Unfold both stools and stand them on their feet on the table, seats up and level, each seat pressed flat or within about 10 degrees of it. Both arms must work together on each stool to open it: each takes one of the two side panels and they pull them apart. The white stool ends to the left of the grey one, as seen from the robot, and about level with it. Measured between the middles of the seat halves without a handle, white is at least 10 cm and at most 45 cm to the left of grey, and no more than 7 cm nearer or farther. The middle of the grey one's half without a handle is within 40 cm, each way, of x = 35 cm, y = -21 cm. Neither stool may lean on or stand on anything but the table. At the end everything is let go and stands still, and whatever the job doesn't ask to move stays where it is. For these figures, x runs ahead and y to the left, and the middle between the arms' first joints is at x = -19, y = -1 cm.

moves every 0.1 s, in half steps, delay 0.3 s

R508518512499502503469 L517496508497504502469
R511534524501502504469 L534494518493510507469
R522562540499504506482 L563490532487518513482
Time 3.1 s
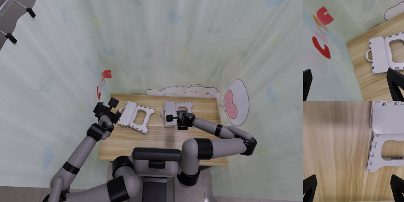C561 R554771357499600505502495600089e608687299 L445707357501560580585542468089e417676242

R521578549497502509500 L577490542483522514500
R522588550498504511500e491550530 L590492543481526515500
R521590549497504509500e489554529 L588498542481526515500
R516590549498504508500 L590502540480526513500e545424595
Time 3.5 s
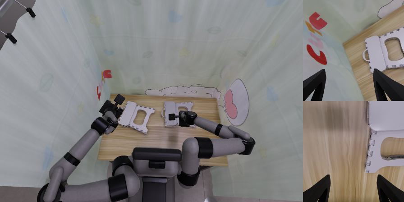C561 R560780362498600504505497600057e608691300 L454705361504565576579544458057e417666251

R511590548498504511500 L589508539480526513500e554432591
R511594545500502510500 L590502540483528514500
R512596543498502508500 L595502540483528511500
R499584530499500506500 L573514533484522508500
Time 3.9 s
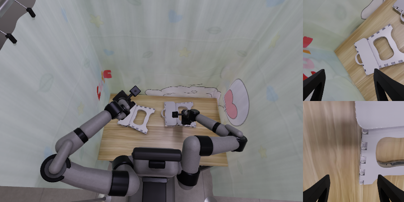C561 R567798372492600501510500599057e606702306 L471704370510575566566544440058e422650272

R486570519501498504500 L556520525486518507500
R481536511 L526514514492510506500
R485510510 L506506506
R492498510 L494506499
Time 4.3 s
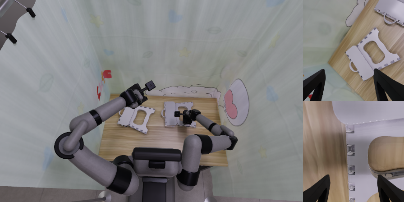C561 R572816379489599500513502599057e602714310 L488704377517582555552540425058e431643287

R495496511 L494504499
R495496511 L494504502
R495496511 L494504502
R494498506 L496504501
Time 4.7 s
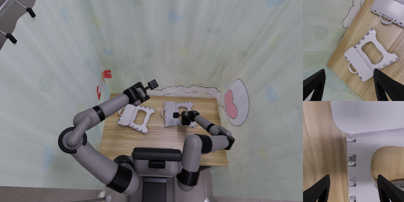C561 R570819379487599499513503599057e601717311 L491704378517583553549540423058e433642291

R495500503 L497502499
R495500503
R497500502
hold
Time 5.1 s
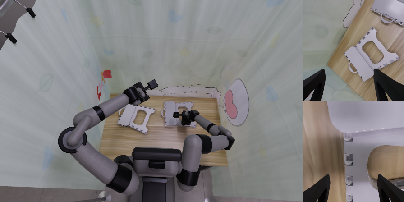C561 R570819380488599500512501599057e601717311 L490704378517583553549540423058e433642291

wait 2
R500518500
R500536500
R498560497
R494574494497502502500
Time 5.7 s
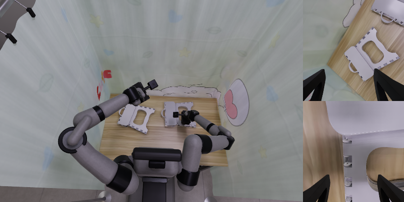C561 R569819381487599501512500599057e600718312 L490704378516583553549540423058e433642291

R491566494
R487554495
R492534498
R496520501
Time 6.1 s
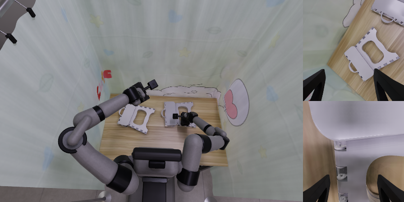C561 R570830381487599501513501599057e597725313 L490704378516583553549540423058e433642291

R497510499
hold
R499502498500500500460
R501502497500500500460
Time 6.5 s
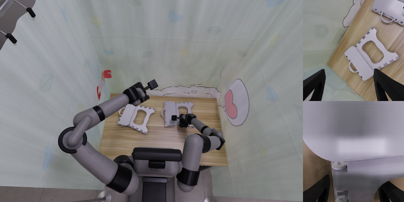C561 R568836381487599501512501599057e593729314 L490704378516583553549540423058e433642291

R501502497500500500460
R501502497498500501460
R502502496498500501460
R502502496500500500460
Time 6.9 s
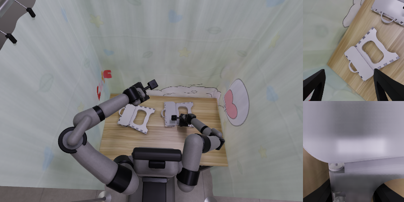C561 R568836381487599501512501599042e593730314 L490704378516583553549540423058e433642291

R497494492501502504490
R493486490501502509490
R491472487502504518490
R491458490507506524490
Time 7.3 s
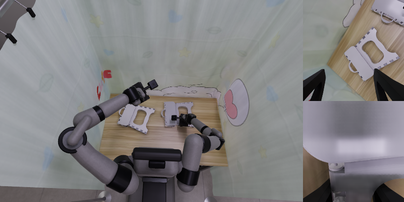C561 R568836381486599501512501599042e594729314 L490704378516583553549540423058e433642291

R491444487509508530490 L514526495498506494500
R492436484509510535490 L529552493494514487500
R491436480510510537490 L546590486490524478500
R490442478511510538490 L554612483485528471500
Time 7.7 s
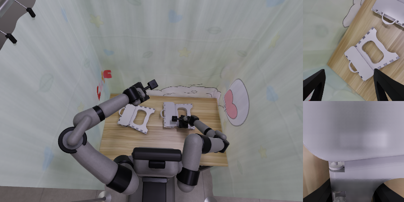C561 R564832376471596502515502599042e599727309 L490705378517583553549540422058e433643291

R488448475511510538490 L554622476483530471500
R487450473510510537490 L554618476484532470500
R483452475509508538490 L553618471484532470500
R483454478510508539490 L549620469484530470500
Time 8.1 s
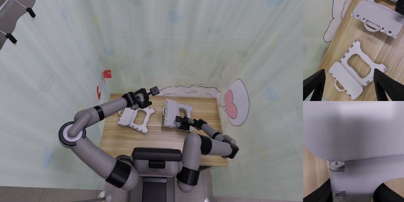C561 R560821371447584510521501598042e606721300 L499722376538582543540527413058e429648298

R483458478511510538490 L548618470484530470500
R482462473510510539490 L546618469484530470500
R481466472510510539490 L545620463484530470500
R482470473510510539490 L544620458484532470500
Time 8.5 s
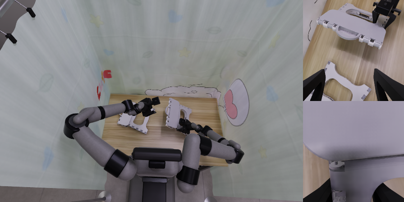C561 R556813364426565518526502596042e609719294 L509746371563574524523512403058e426660311

R483476471510510539490 L545618455484532470500
R480478470510508539490 L547614456483530468500
R476482468508508540490 L552608455485530467500
R468484471509508542490 L551608454486532466500
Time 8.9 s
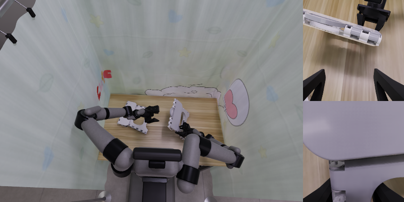C561 R551808357413541528533505594042e610723289 L517769365579561502502500400058e427680325

R468488471510508544490 L552610445485532467500
R468490471512508543490 L553610443485530467500
R473494477509506535490 L548584450488524472500
R475498478506504527490 L541560458491518480500
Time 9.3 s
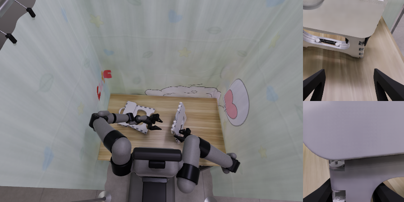C561 R548806350408515536537510592042e606732284 L524793358588542478479492403058e434707333

R485498488505500514490 L527522479497510488500
R493498497 L518500498500502493500
R497498499 L504492507
L504492507
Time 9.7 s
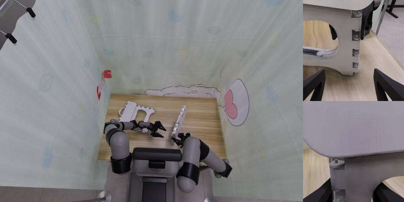C561 R543806345409492541539513591041e601742279 L531810349588526461463488408058e445730332

L505492504
L504492502
L502494503
L501498504
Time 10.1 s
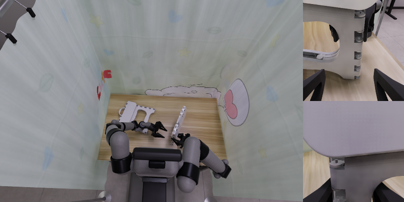C561 R543806345409491540539513591041e600743279 L532810349588525461462489408058e446732332

L502498503
hold
hold
hold
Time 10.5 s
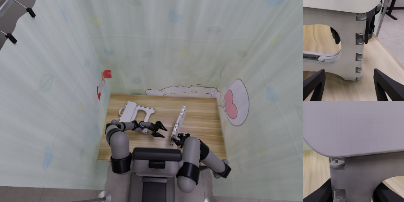C561 R543806345409491540538513591041e600743279 L532809349589524461462490408058e447732332

hold
L515506490497502495507
L529512483494502487507
L551518468490504482500
R500502500 L565520456489506483500
L559514462492504488500
L547506473496502491500
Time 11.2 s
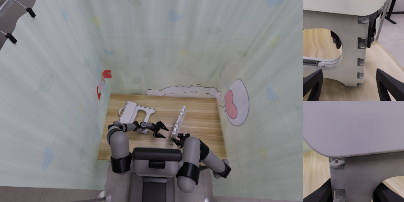C561 R543806345409491539538513592041e600743279 L536810348590518460461490409063e450736331

L525504488
L514504493
L506504494
L502504499
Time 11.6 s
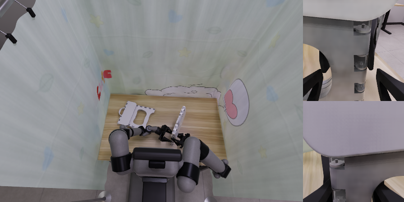C561 R543806345409491539538513592041e600744279 L547812342590509457458490410064e459744328

L499506498499500503460
L499506498499500503460
L498504497498502501460
L499504496498502501460
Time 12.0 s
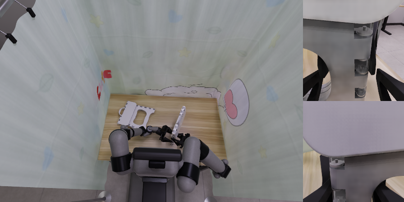C561 R543805345408491539538513592041e600744279 L548812342590509457458490410057e460744328

L498504494498502501460
L499502496500502500460
L498502497
L498502497
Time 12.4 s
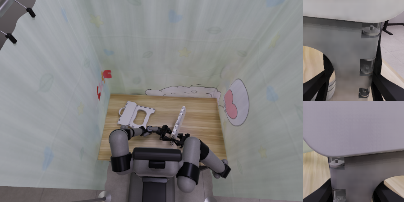C561 R542805345408490539538513592041e600744279 L548812342590509458458490410048e460744328

L499504496
L498502497
L498502497
L498502497
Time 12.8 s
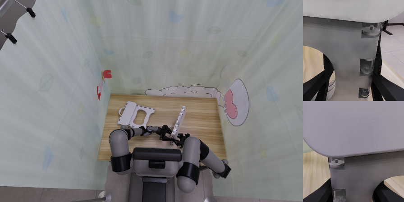C561 R542805345408490539538512592041e600744279 L548812342590509457458490410048e460744328

L499502496
L499502496
L499502496
L499502496
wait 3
R501498502500500500514
R501498502500500500510
R499498503500500500509
R502500506
R502500506
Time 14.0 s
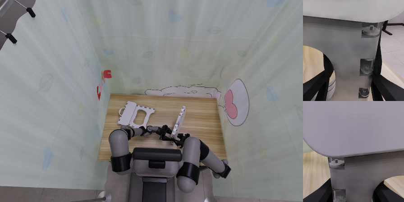C561 R542805344408490539538512592043e600744279 L548812342590509457458490410048e460744328

R502500506
R509502503496504491500
R514506500492504481500
R521508498492506477500
R517506489492502477500 L502498503498498501460
R509506489492502488500 L501498504498498501460
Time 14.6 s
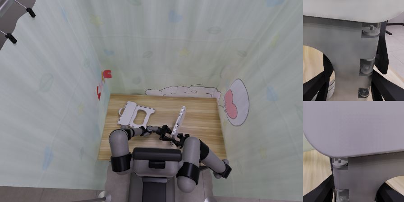C561 R543806344409494540539512591048e601742279 L548813342590509457457490410045e460744328

R504502492 L497500507498496501460
R499502491497498499460 L497500509
R499502491497498499460 L497500509
R503504498499500498460 L499500506
